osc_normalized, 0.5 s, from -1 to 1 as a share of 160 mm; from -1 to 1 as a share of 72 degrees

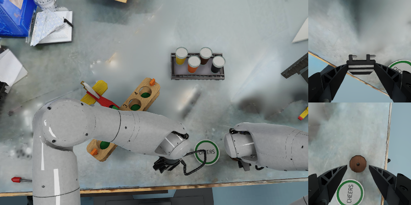R 255 -315 70, 3 -25 -97, -99 -13 0, 59. L 234 -65 50, -13 -5 -99, 58 -81 -4, 71. Camera 120 6 1026, 34 -2 -94, -5 -100 0

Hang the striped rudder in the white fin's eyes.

[0.000, 0.000, 0.000, 0.000, 0.000, 0.000, -0.33, 0.209, -0.119, 0.347, -0.149, 0.312, 0.436, 0.33]
